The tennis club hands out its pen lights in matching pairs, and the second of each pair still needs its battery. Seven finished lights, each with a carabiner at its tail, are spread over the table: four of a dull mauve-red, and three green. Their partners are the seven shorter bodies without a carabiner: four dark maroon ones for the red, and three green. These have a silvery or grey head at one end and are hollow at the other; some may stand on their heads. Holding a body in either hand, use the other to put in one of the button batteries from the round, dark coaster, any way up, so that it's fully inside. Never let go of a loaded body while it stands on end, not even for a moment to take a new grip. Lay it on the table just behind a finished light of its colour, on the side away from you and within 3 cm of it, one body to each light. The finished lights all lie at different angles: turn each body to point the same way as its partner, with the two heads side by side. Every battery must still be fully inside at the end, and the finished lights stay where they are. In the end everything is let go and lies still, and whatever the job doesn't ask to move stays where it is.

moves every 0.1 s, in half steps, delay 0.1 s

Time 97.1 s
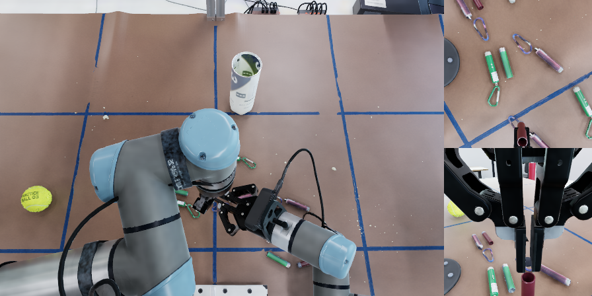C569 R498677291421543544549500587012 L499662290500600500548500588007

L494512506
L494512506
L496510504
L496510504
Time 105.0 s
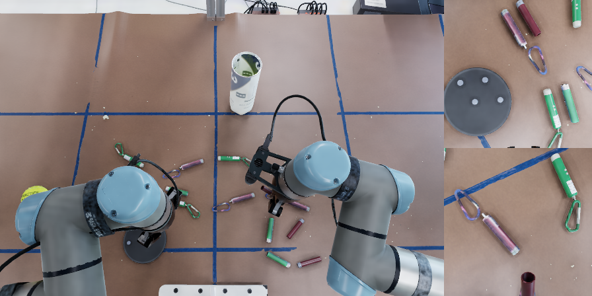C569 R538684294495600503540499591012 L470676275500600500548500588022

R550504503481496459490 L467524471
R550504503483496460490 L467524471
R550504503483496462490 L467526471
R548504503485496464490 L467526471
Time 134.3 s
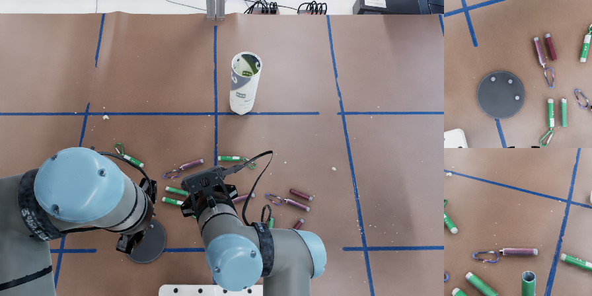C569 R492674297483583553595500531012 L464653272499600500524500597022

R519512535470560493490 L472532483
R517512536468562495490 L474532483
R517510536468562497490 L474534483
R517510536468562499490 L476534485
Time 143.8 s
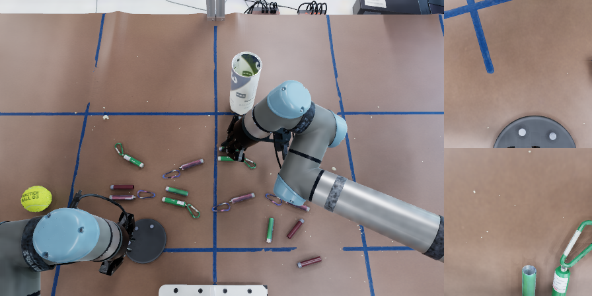C569 R505695329458591500500500400015 L446688262500600500524500597022

R502454500
R502452500
R502452500
R502450500
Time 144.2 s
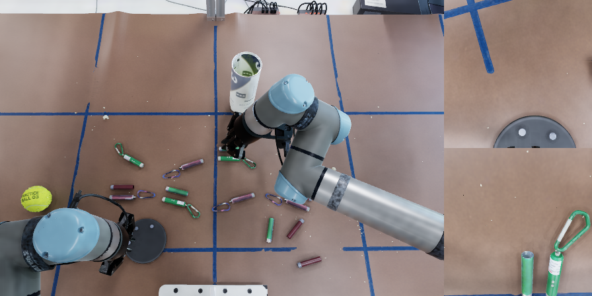C569 R505689329458591500500500400015 L446688262500600500524500597022

R502450500
R502450500
R504462500
R504474500
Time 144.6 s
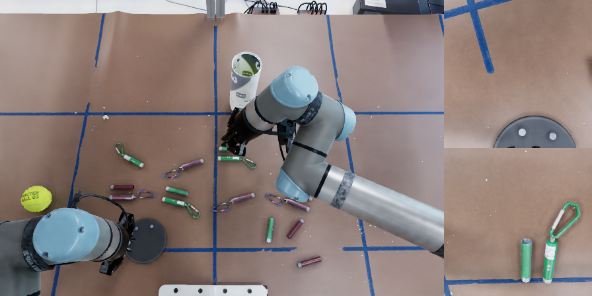C569 R505683329458591500500500400015 L446688262500600500524500597022

R504486500
R502492500
hold
hold
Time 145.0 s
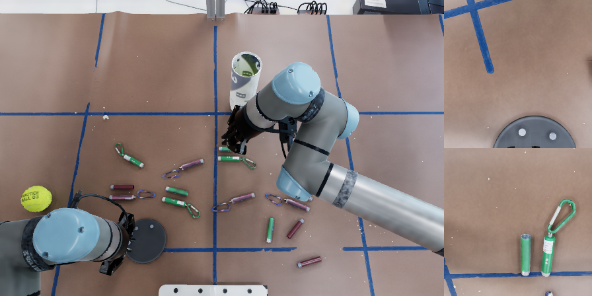C569 R505681329458591500500500400015 L446688262500600500524500597022

hold
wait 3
R508508488
R527522455500496500500
R555540404500490500500
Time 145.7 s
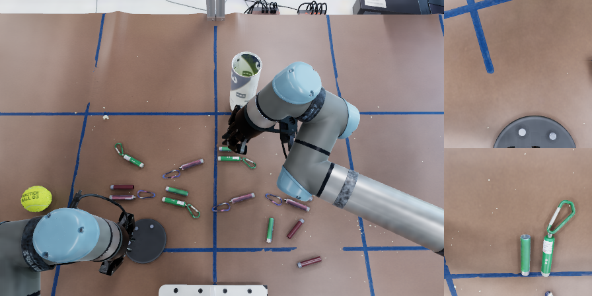C569 R506681329458591500500500400015 L446688262500600500524500597022

R588556341500484500500
R622562286500478500500
R603548319500482500500
R624536290500480500500
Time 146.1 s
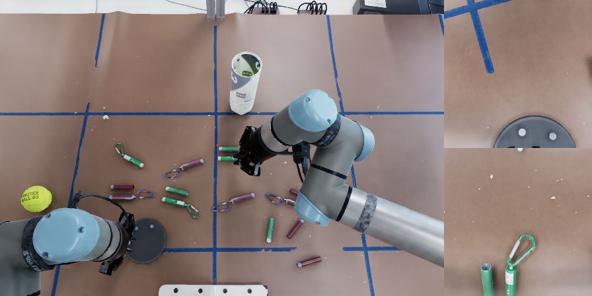C569 R517688310459591497506500400015 L446688262500600500524500597022

R644516272500476500500
R617506315500482500500
R632484298500478500500
R638460294500476500500
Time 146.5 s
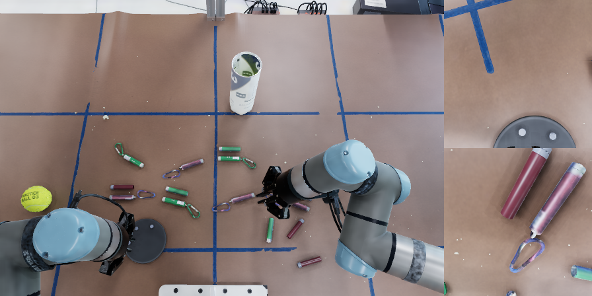C569 R533690286459591494515500401015 L446688262500600500524500597022

R646438292500476502500
R613444337500480502500
R604434355498482502500
R587436382498484502500
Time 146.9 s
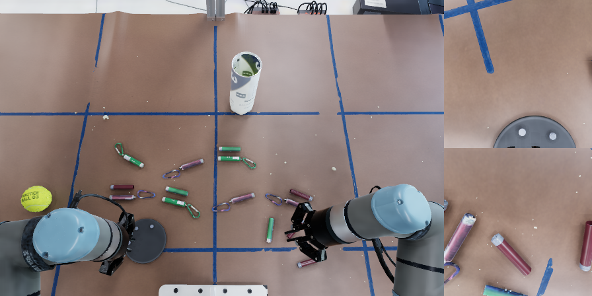C569 R547685266460591491523500403015 L446688262500600500524500597022

R567444408498488502500
R546458437500490502500
R527474461
R513486480
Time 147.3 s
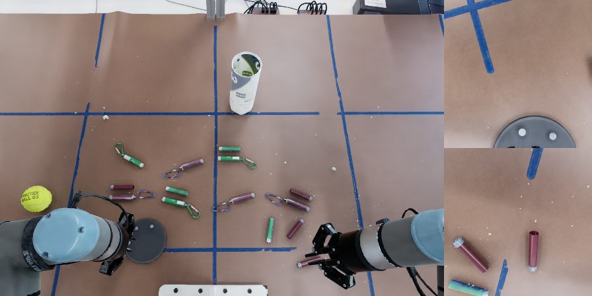C569 R556679254460591488528500404015 L446688262500600500524500597022

R506492488
R502496494
R500498496
hold
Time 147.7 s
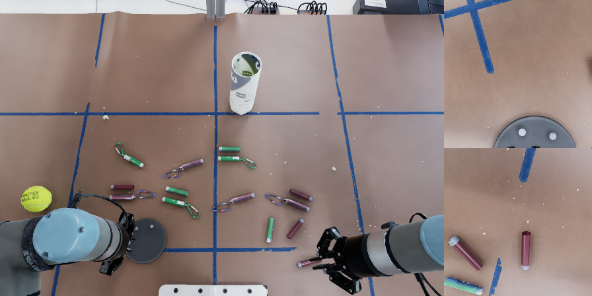C569 R557677252460591488529500404015 L446688262500600500524500597022

hold
hold
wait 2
R500510500500502500513 L498502500
R500520500500502500513 L494504500
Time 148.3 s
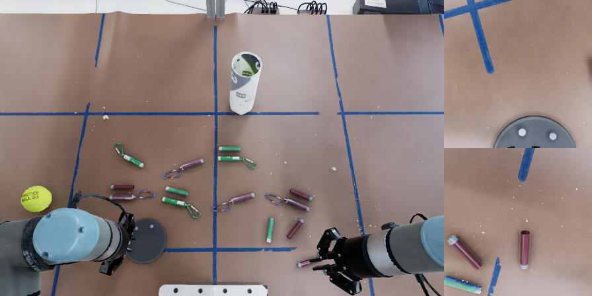C569 R557677252459591488529500404015 L446688262500600500524500597022

R500530500500502498513 L492506502
R500538500500500498513 L490510502
R500540500500500500506 L490510502
R500542502 L490512504
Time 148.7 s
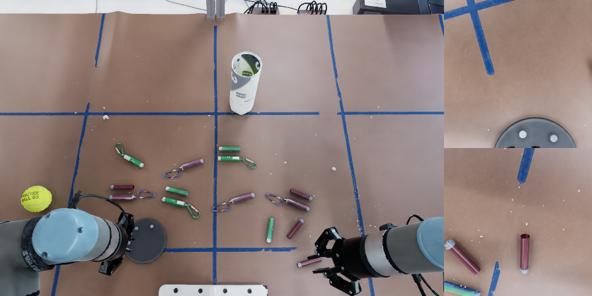C569 R557681252460591488529500404028 L445688262500600500524500597022

R500542502 L492512502
R500544502500502500500 L492512502
R500544500 L492512502
R500544500 L492512502
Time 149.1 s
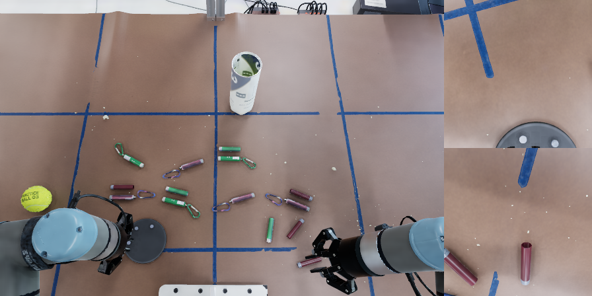C569 R557685252459591488529500404028 L444690262500600500524500597022

R500544500 L494514502
R502542500 L494514502
R502536500 L494514502
R500532500 L494516502
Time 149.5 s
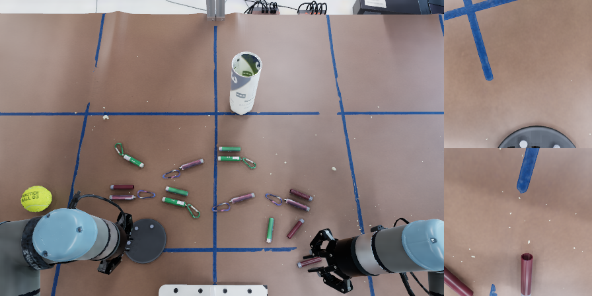C569 R557690252459591488528500404028 L443691262500600500524500597022

R500526500 L496516502
R500524500 L496518502
R500520500 L496518502
R500520500 L498518502
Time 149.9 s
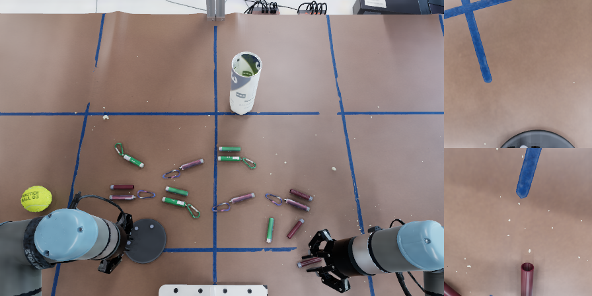C569 R557693252459591488528500404028 L443693263500600500524500597022

R500516502 L498516502
R500516502 L498514500
R500512502 L500510500
R500510500 L500508500
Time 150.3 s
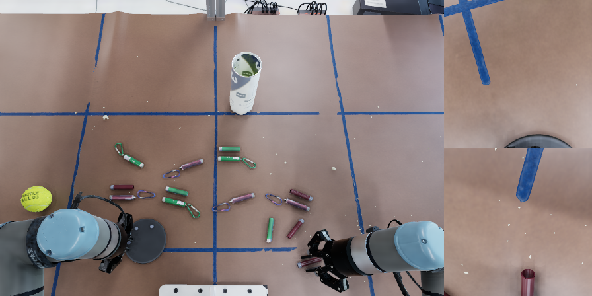C569 R557695252459591488528500404028 L442695263499600500524500597022

R500506500 L500504500
R500504500
R500502500500502500471 L502502500500500500477
R500502500500502500471 L502502500500500500477
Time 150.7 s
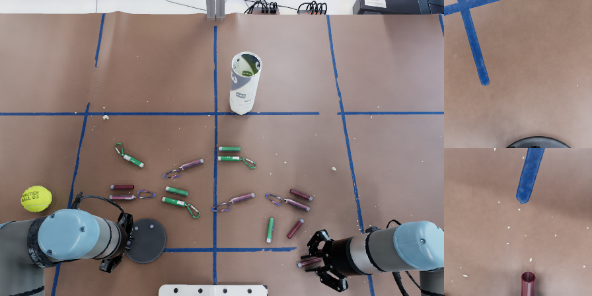C569 R558696252459591488528500404028 L442696263499600500524500597022

R498502500500502500471 L502502500500500500477
hold
R500502500500500500480 L502500498500500500487
R500500500500500500488 L500500498500500500492
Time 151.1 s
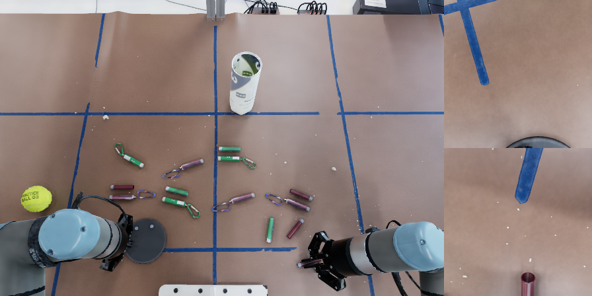C569 R557696252459591488528500404012 L442696263499600500524500597007

R500500500500500500488 L500500498500500500492
R502500500500500500488 L500500498500500500492
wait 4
R502494500 L500492498
R500486500 L500484498
R500474500 L500472498
R498464500 L500462500
R498456502 L498456500
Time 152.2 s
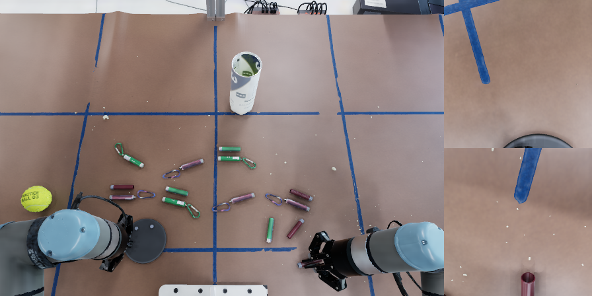C569 R558695252459591488527500404012 L443695263499600500524500597007

R498452502 L498452502
R500462502 L498462502
R500472502 L498474502
R500482502 L498484502
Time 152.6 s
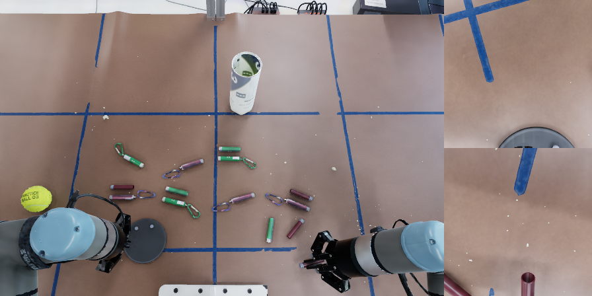C569 R557690252459591488527500404012 L443690263499600500524500597007

R500490502 L498492502
R498494502 L496494502
R498496502 L496496502
L496496502
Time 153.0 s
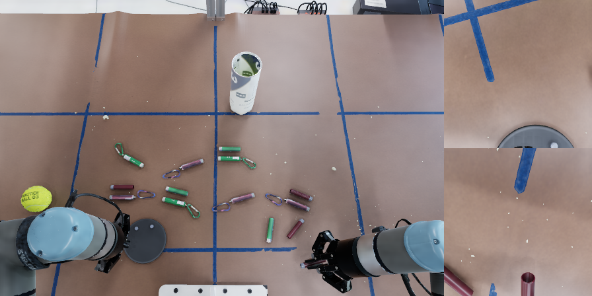C569 R558689252459591488527500404012 L443688263499600500524500597007

hold
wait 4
R488500504500496496490 L508496502
R478500507500492494490 L514492504
R468498511502486492490 L522486507
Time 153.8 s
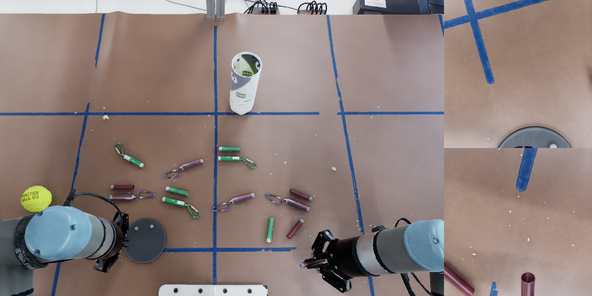C569 R557689252460591488528500404012 L442688263499600500524500597007

R460496513504482490490 L526482509
R458494515504478488490 L528478511
R456494515506474486490 L530478511
R456494515506472484490 L530476511
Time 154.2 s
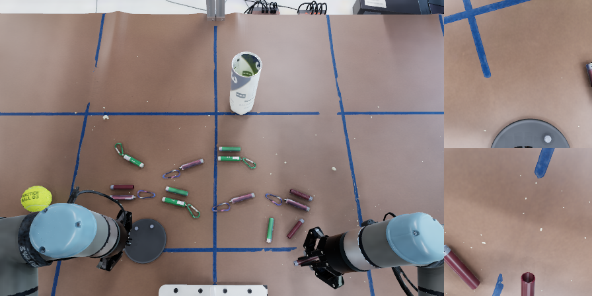C569 R552688254465593486536500407012 L445686264499600500524500597007

R456494515508470484490 L530476511
R456494515509468482490 L530476509
R456492515509464482490 L530476509
R456492517511462482490 L530476509
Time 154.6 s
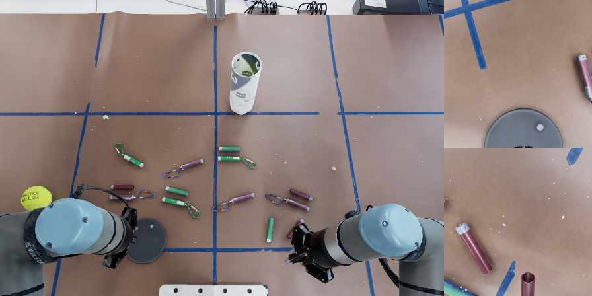C569 R548688255473595486546500411012 L448683265499600500524500597007

R456492517513460480490 L528476511
R456492517515458480490 L528476511
R456492517515456480490 L528476511
R456492515517454480490 L530476511
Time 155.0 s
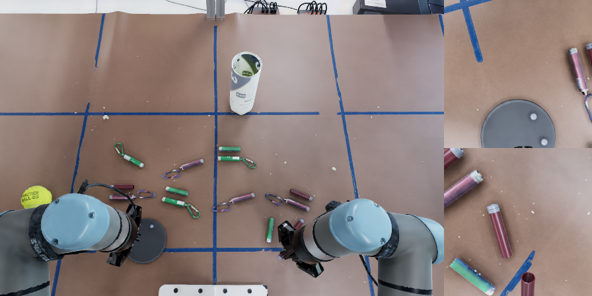C569 R542687258484598488561500421012 L452680267499600500524500597007

R456492515519452479490 L530476511
R456492515521450479490 L530476509
R456492515523448479490 L530476509
R456492515523448481490 L528476509
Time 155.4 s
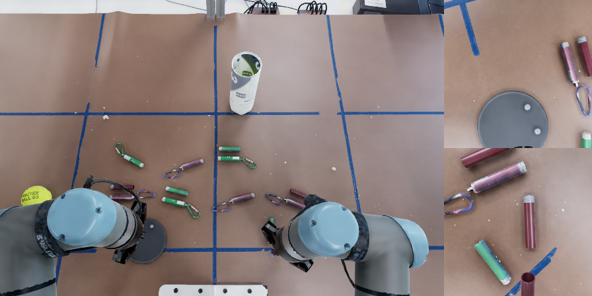C569 R537686260493600493574500433012 L455678268499600500524500597007

R456492515525446481490 L528476509
R456492515528446483490 L528476511
R456494515530444483490 L530476511
R456494515532444485490 L530476511
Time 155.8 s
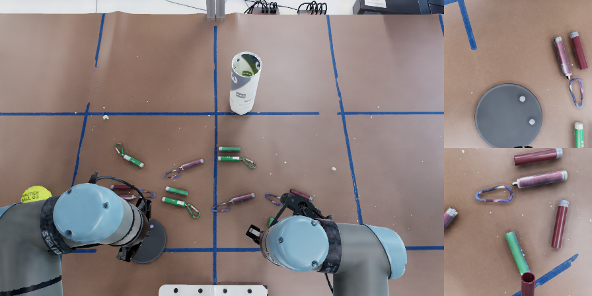C569 R531685263502600505589500454012 L458675269499600500524500597007

R456494515532442487490 L530476511
R454492515534442489490 L528476509
R454492515534442489490 L528476509
R454492515534442493490 L528476509
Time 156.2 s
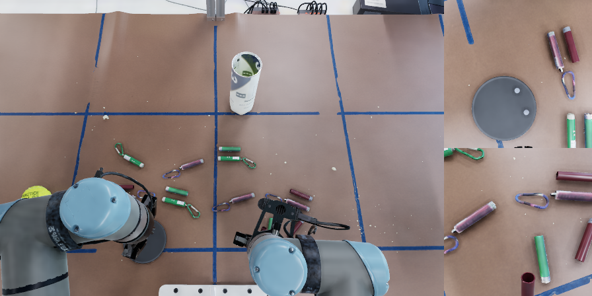C569 R526684265504598517596500473012 L461672270499600500524500597007

R454492515534442493490 L528476509
R454490515536442497490 L528476509
R452490515536440499490 L528476509
R452490515536440501490 L528476509
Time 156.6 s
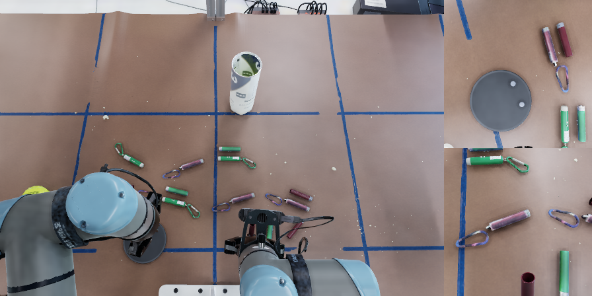C569 R520683267500594534600500500012 L465669271499600500524500597007

R454492515536440503490 L528476511
R454490515534442505490 L528476511
R454490515534442507490 L528476511
R454490515532442511490 L528476509
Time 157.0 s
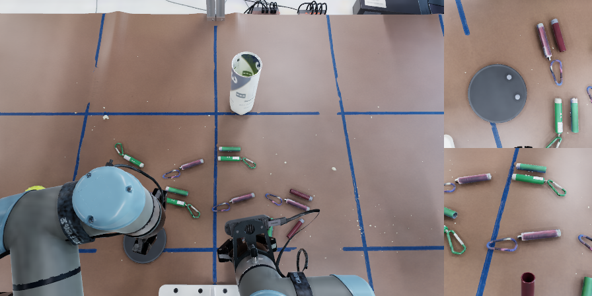C569 R514681269488588546597500525012 L468666272499600500524500597007

R454490515532444511490 L528478509
R454488513532444513490 L528478509
R454488513530444515490 L528476509
R454488513528446517490 L528476509
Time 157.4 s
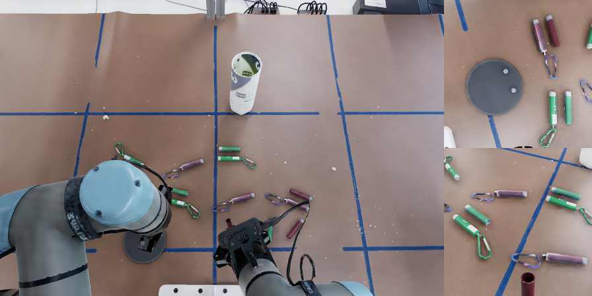C569 R508680271472581552588500548012 L472663273499600500524500597007

R456488513528446517490 L526476509
R456486513527448519490 L526476509
R456486515525450519490 L526476509
R456484515523450521490 L526476509
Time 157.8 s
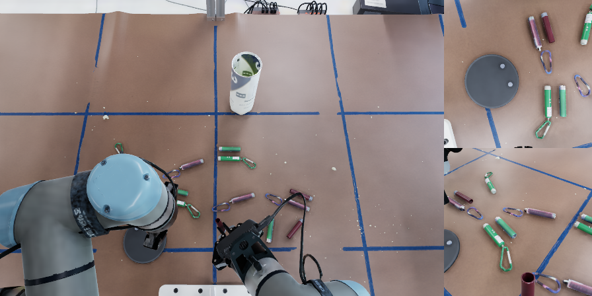C569 R503679272456573553577500564012 L474660274499600500524500597007

R456484515521452521490 L528474509
R458484515519454521490 L528474507
R458482515519454521490 L528474507
R456480513517456522490 L526474507
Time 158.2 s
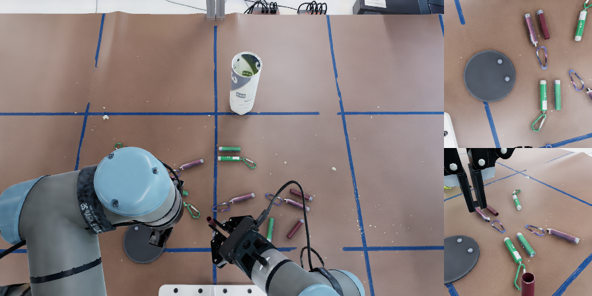C569 R497677274440564548562500578012 L477657275499600500524500597007

R458480513515460522490 L526474507
R466484509510470516490 L520480505
R470484509508472516490 L518482505
R472484509506476514490 L518482505
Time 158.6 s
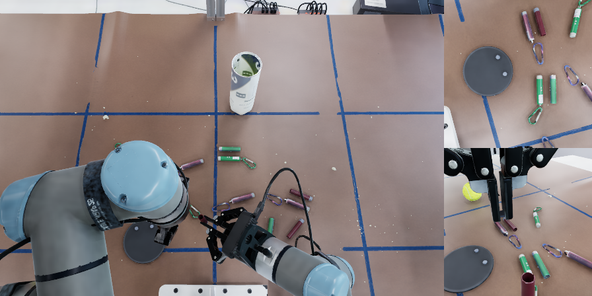C569 R492675276427556540548500587012 L480654276499600500524500597007

R474486509506478512490 L516484506
R470482509506476512490 L518480505
R468480509506476514490 L520478505
R466474509506474514490 L522474505
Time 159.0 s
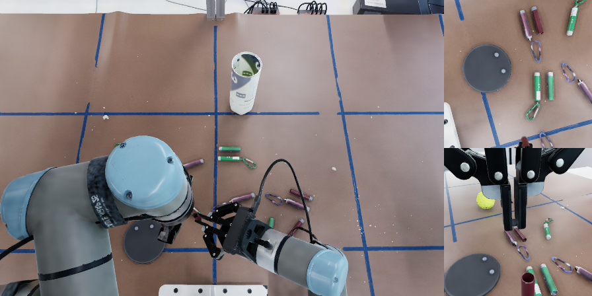C569 R489673277421551534540500592012 L482652277499600500524500597007

R468470511506476514490 L522472505
R472464509504478514490 L522470503
R476460507504480512490 L520470501
R484468504502484508490 L516476502
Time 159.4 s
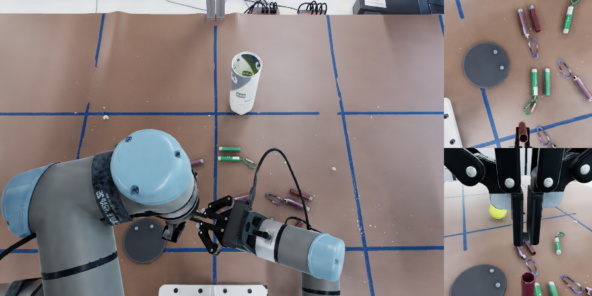C569 R485669278414545526529500596012 L485649277499600500524500597007

R490478502502490506490 L512484500
R496488502500494504490 L508490500
R498494502 L504494500
L504496500
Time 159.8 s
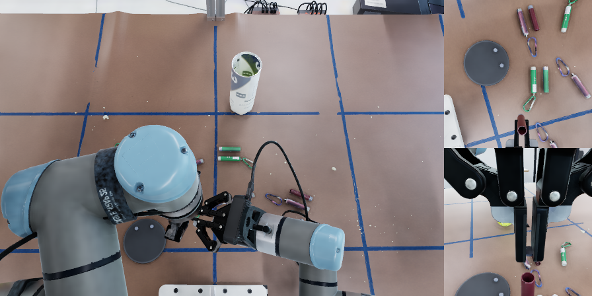C569 R483666278412542523525500597012 L486647277499600500524500597007

hold
hold
hold
hold
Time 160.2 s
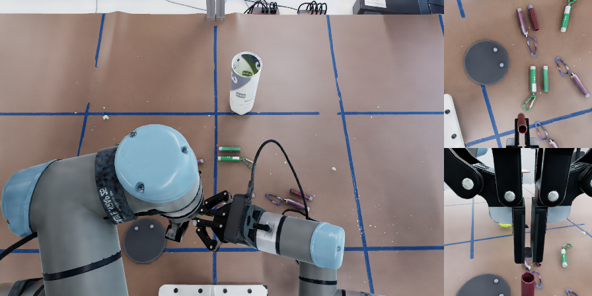C569 R483666278412542522525500597012 L486646277499600500524500597007

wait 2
L494508502
L488512504
L486516506
L484520506
L486520506
L486522506
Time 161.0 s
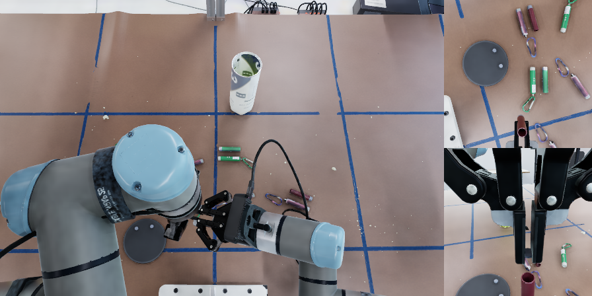C569 R483666279412542523525500597012 L485648278500600500524500597007

L488520504
L490520504
L492518502
L492518502
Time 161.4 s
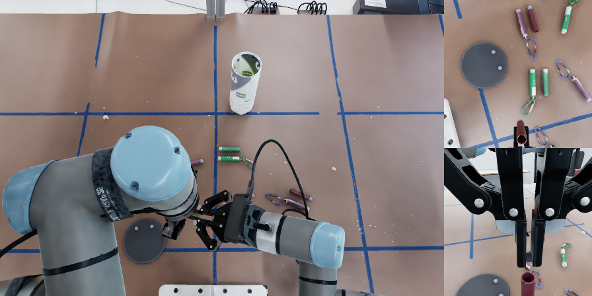C569 R483666279412542523525500597012 L484650278500600500524500597007

L494516502
L494516502
L494514502
L496514502
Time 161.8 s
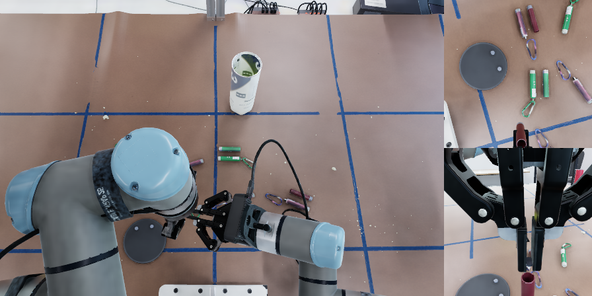C569 R483666279412542523525500597012 L483652279500600500524500597007

L496512500
L496512500
L496512500
L496512500
